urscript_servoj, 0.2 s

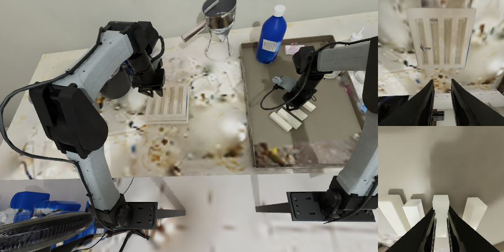R joints 1 122 73 -42 0 -37, 363 -320 18, -1 0 -100, 58 -82 -1, 21. L joints -15 122 111 -79 0 -13, 391 186 173, -1 0 -100, -8 -100 0, 32. Camera -2 4 695, 43 12 -90, -4 -99 -15
servoj([0.0185, 2.1255, 1.2776, -0.7327, 0.0004, -0.6425]) # right
rq_move(199) # right
servoj([-0.2653, 2.1365, 1.9419, -1.3863, 0.0004, -0.2338]) # left
rq_move(173) # left

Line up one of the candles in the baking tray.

servoj([0.0185, 2.1246, 1.2773, -0.7327, 0.0004, -0.6425]) # right
rq_move(255) # right
servoj([-0.2661, 2.1323, 1.9439, -1.3966, 0.0007, -0.2284]) # left
rq_move(171) # left
